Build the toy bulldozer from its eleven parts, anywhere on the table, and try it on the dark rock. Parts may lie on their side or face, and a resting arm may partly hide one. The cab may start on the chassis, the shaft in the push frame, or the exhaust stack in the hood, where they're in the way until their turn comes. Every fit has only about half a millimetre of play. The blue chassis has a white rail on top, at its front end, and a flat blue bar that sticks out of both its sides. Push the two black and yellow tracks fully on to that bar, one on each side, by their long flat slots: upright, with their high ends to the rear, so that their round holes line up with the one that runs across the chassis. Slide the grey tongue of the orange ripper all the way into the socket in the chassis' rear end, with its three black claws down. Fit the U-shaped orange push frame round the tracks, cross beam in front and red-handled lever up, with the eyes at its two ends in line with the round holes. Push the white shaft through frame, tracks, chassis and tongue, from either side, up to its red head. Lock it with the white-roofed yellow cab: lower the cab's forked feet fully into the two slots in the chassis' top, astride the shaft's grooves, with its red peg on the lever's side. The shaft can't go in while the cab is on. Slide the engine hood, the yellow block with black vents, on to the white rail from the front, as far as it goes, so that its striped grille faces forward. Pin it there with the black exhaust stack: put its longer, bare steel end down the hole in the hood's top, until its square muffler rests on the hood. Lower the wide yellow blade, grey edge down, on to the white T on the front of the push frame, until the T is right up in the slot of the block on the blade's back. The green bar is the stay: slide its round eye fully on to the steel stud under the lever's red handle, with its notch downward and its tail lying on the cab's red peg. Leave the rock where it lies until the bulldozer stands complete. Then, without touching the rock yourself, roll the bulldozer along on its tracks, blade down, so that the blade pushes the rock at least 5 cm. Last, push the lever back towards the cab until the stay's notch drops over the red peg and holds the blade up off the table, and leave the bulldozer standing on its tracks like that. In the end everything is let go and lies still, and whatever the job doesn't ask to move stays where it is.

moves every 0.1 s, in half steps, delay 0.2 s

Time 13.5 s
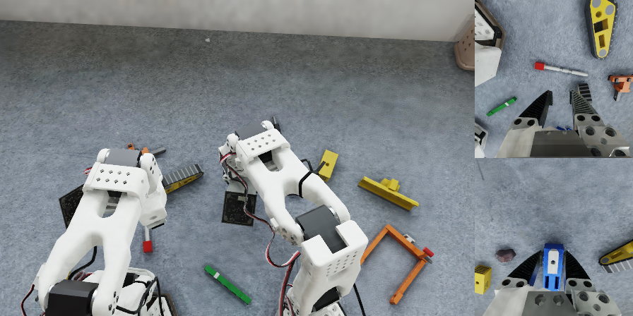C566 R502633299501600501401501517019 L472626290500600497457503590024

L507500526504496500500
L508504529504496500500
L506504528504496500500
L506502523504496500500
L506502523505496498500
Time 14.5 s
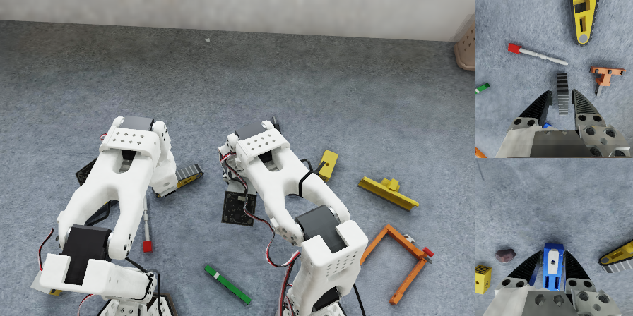C566 R502633299501600501401501517019 L474628299500600499450501587025

hold
L503498504
L503498504
L502498505
L503498504
hold
R500500500500500500514 L498508504503504499500
L496516504
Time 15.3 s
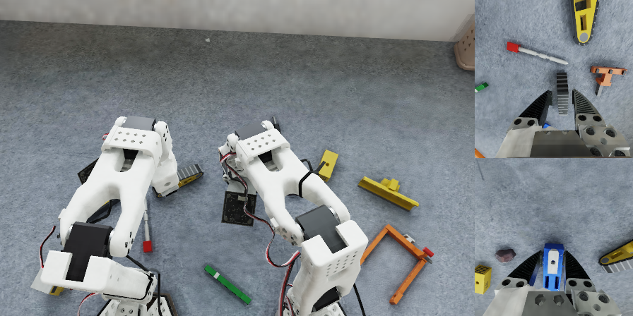C566 R502633299501600501401501517019 L474629299500600498450501587025

R504490500 L497516501
R508482502502498501494 L496512498
R507486504504498502491 L496506498
R503484504504500502493 L498504499
R504482502 L499504497
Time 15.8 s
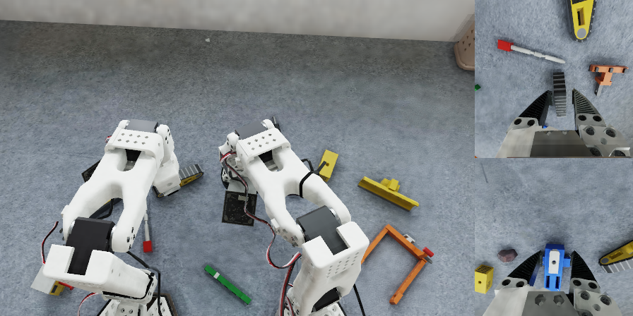C566 R502632298501600501401501517025 L474631300500600501451499587025

R504482502 L496504498
R504488502 L496502500500500500495
R504494502 L496498504500500500495
R504502500 L496498503498500499477
R505508498498500499500 L497500501498502499479
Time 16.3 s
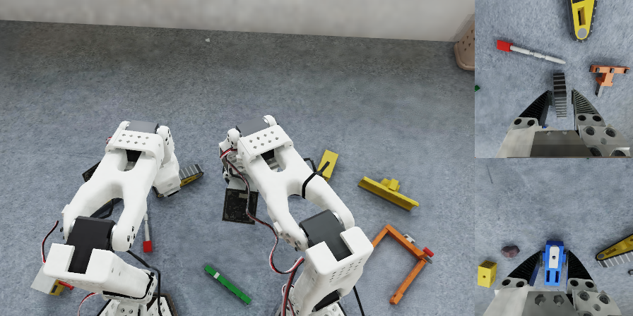C566 R502630298501600501401501516023 L474632300500600500452500587021

R504506497 L497500501500500500486
R503502499 L497500501500500500486
R504502500 L497498501500500500486
R504502500
R504502500
R504502500
hold
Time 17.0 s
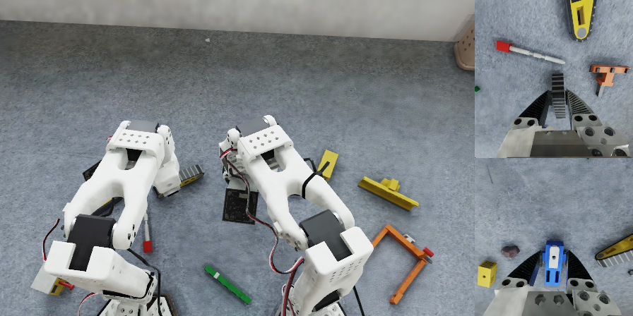C566 R502630298501600501401501516023 L474632300500600500452500588016

hold
hold
hold
hold
hold
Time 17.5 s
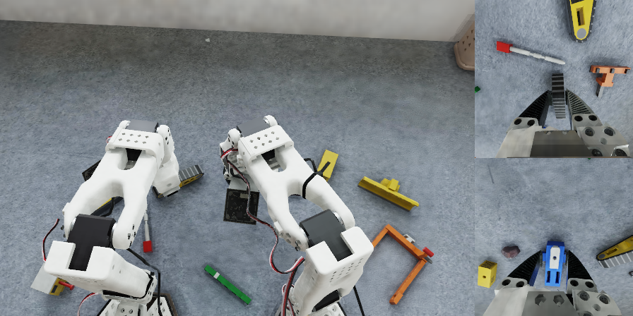C566 R503630298501600501401501516023 L474632300500600500452500588016

R502506501 L503498504503502499514
R503512504 L508498506504504500506
R502512501 L507496508505504498500
R500510500 L501498503503498499500
R500510500 L495500497498494499500
R501508498 L497500496
R501506498
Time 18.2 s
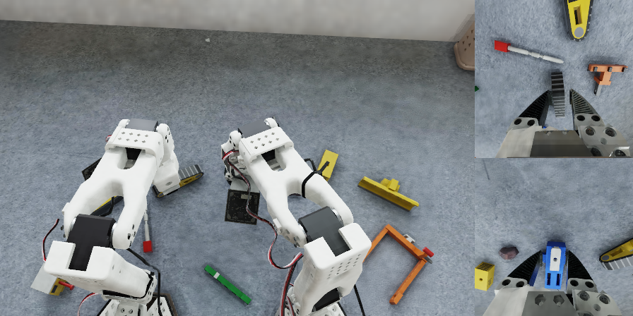C566 R503633299501600501401501516023 L474631301500600501453499588022

R496502500500502500495 L498500499500498500479
R489498499500502500495 L500500500500498500479
R491498500500500500478 L500500500500498500486
R496500498498500499480 L500500500500498500486
R496500498500500500487 L500500500500498500486
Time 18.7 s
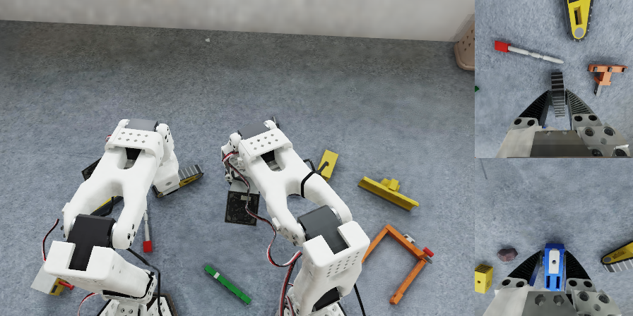C566 R503633299501600501401501517014 L474631301500600501452499588016

R496500500500500500487
R496500500500500500487
hold
hold
hold
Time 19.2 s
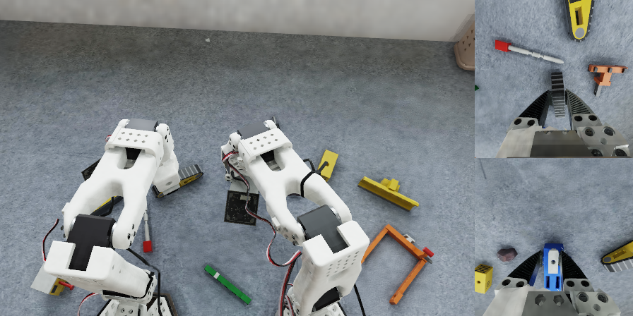C566 R503633299501600501401501517014 L474631301500600501452499587016

hold
hold
hold
L504488502502502501490
L507478504503504499490
L521460517503512499490
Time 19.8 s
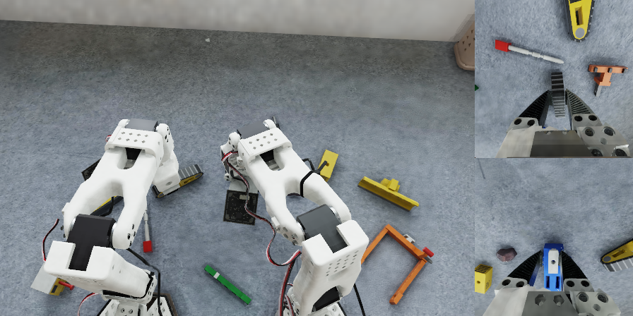C566 R503633299501600501402501517014 L474631300500600499451501587016

L531444531504518500490
L524464523504560500490
L510492507502596501490
L503502499501606503490
L501502498501608503490
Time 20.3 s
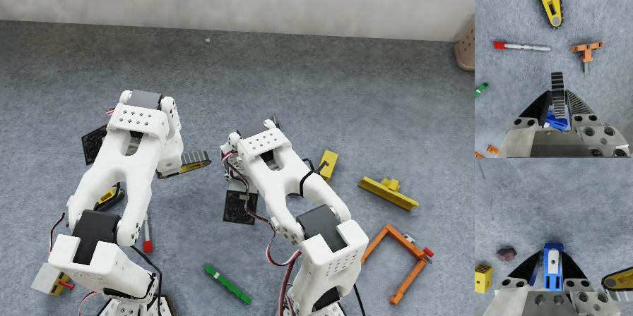C566 R503633299501600501401501517014 L477622305500600502488498599016

L516476513501570503490
L530452524500530500490
L527464522504514500490
L514490507503508499490
L504500500
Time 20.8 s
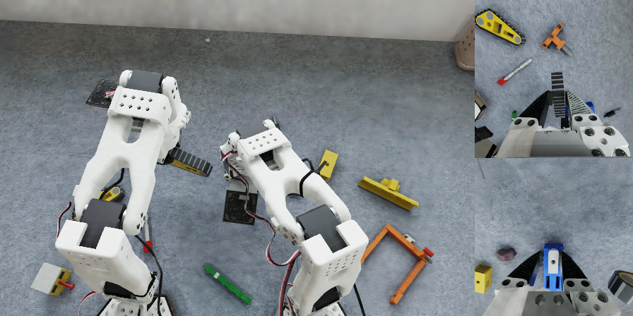C566 R503633299501600501401501517014 L480616308501600503539497592016

L505500498
L504500500
L505502498
hold
hold
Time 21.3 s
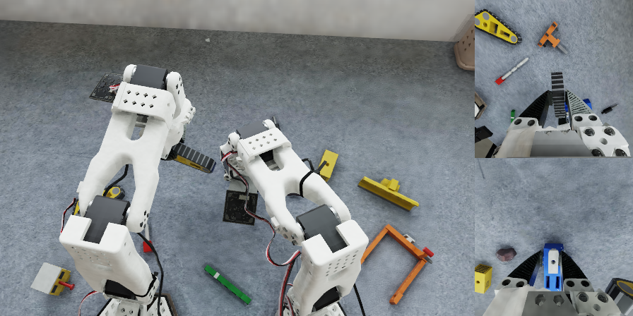C566 R503633299501600501401501517014 L481616308500600502539498592016

hold
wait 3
R504486502502502501490
R506476505504504502490
R506480505502464501490
R502486510505424503490
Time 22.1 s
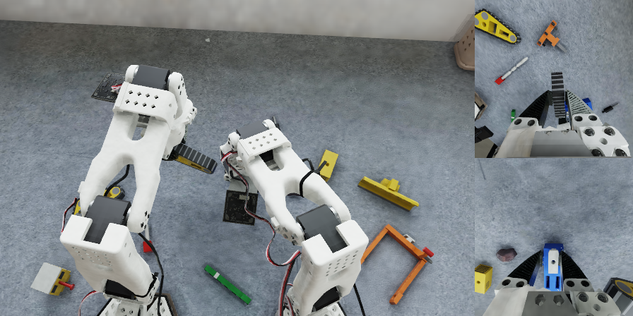C566 R503633298502600499401502517014 L481616308501600502540498592016

R502490510505414503490
R504494506502416501490
R503494504502414501490
R502494505502412501490
R481494497504440502490
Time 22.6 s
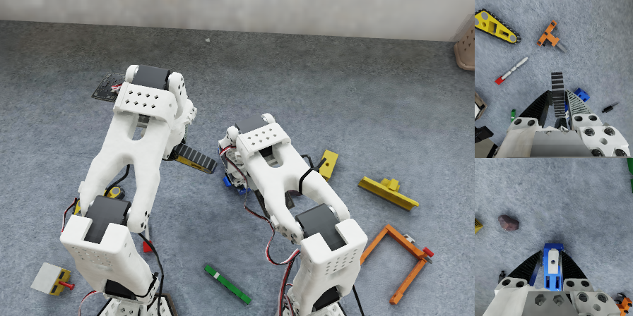C566 R502631298500600501418500443014 L481616308501600502540498592016

R463494488505468503490
R456494480505476503490
R465494480505478503490
R478494487504486502490
R490500497504496502490
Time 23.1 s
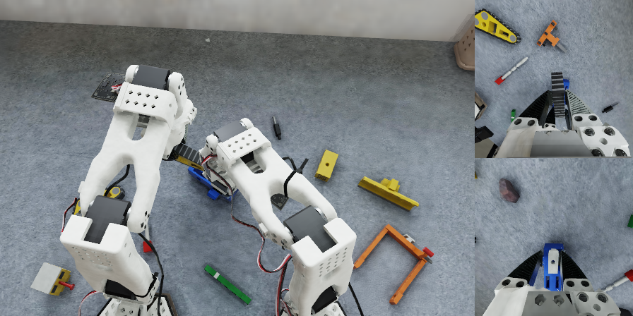C566 R495632294500600500444500417014 L481616308501600502540498592016

R498506504
R500508504
R500506504
R503506499500500500490
R504508496498500499490
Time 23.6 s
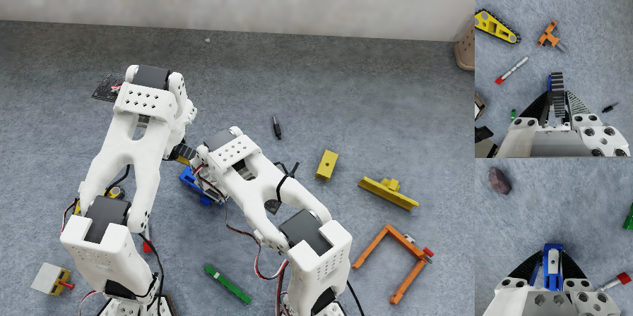C566 R494633293500600500446500416014 L481616308501600502540498592016

R504504497
R503502499500500500514
R502502501500500500506
hold
hold
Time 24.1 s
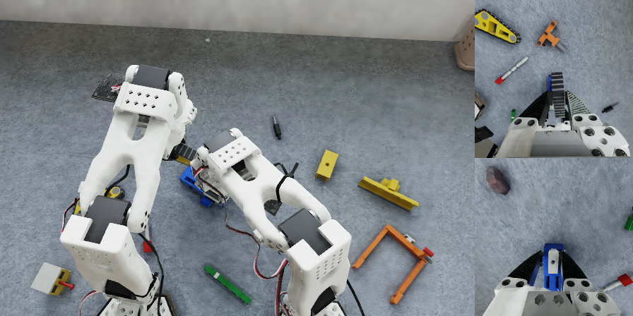C566 R494633293499600501446500416020 L481616308501600502540498592016

hold
hold
R505498503512500508500
R510494507523500516500
R510498503526500515500
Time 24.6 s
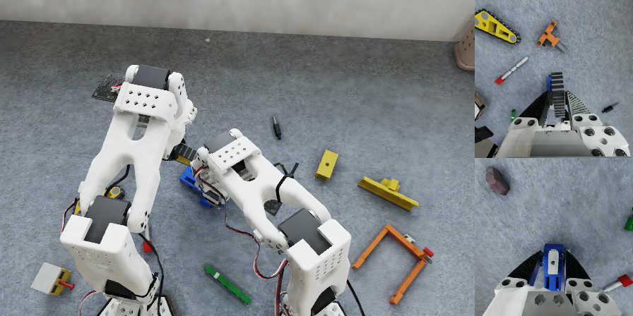C566 R494634293497600504446502416020 L481616308501600502540498592016

R508500502526498515500
R504500500513500509500
R502500496
R501498498500502500480
R503500499500502500480
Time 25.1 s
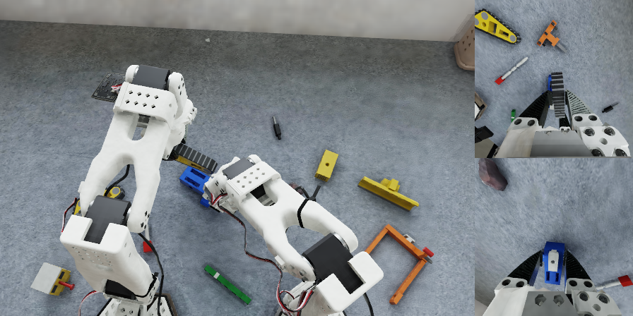C566 R494634293487597519448510415020 L481616308501600502540498592016

R503500499500502500481
hold
hold
hold
hold
hold
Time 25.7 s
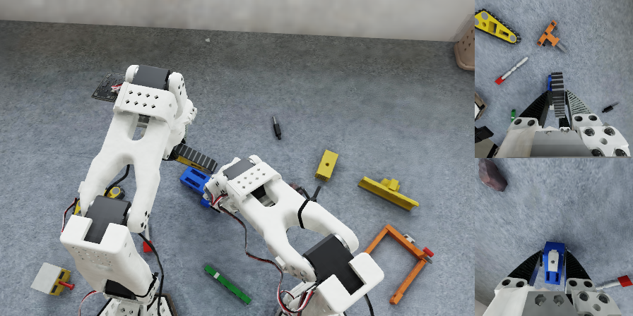C566 R494634293487597519448510415020 L481616308501600502540498592016

hold
R500500500500500500514
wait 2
R499498502500500500493
R499498502500500500490
R500500500500500500492
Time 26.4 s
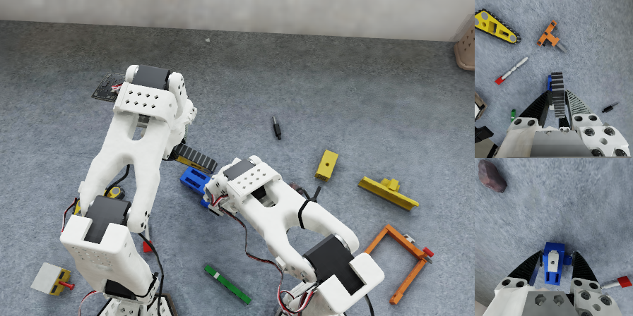C566 R495634292487597519448510415030 L481616308501600502540498592016

hold
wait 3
R503496504
R506492505
R504484504
R504476500
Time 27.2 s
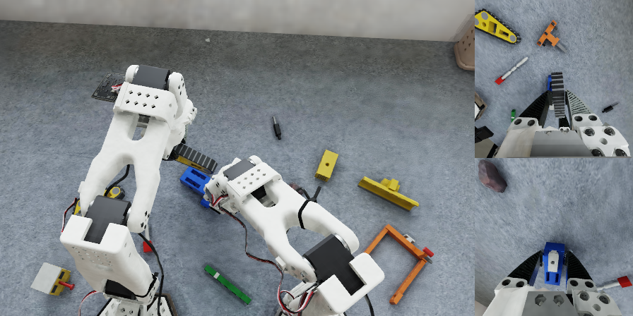C566 R495634293487597519447509416023 L481616308501600502540498592016

R504478502
R503484504
R504498502500500500500
R502508501498500499500
R503508499
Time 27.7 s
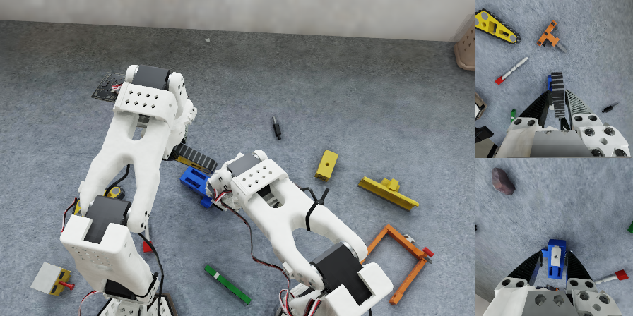C566 R496630293487597519446510416023 L481616308501600502540498592016

hold
hold
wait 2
R497508501
R494512499502500501500
R495510497
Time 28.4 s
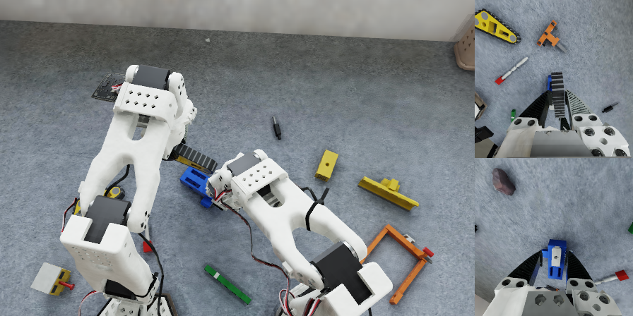C566 R496631293488597519446509416023 L481616308501600502540498592016

R497510496
R496514498
R496512498
R499508497
R497502496500500500495
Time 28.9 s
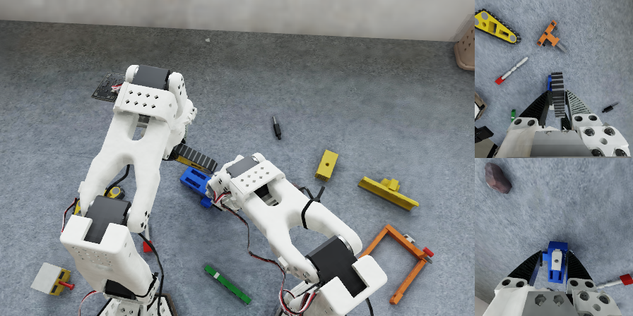C566 R495633294487597520446510416023 L481616308501600502540498592016

R495500493499500502495
R496502494500500500479
R496502496500500500481
R497500496500500500487
R497500496500500500487
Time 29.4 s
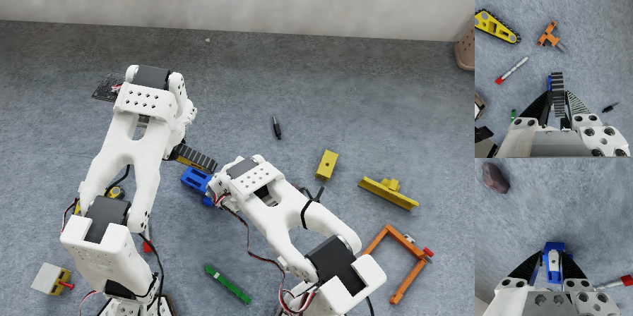C566 R495633293487597520446510417014 L481616308501600502540498592016

R497500496500498500487
R497500496
R497500496
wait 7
R500494504 L522500518510506498490
R502484510502500501490 L545500534518512496490
R502484510 L557514538513514496490
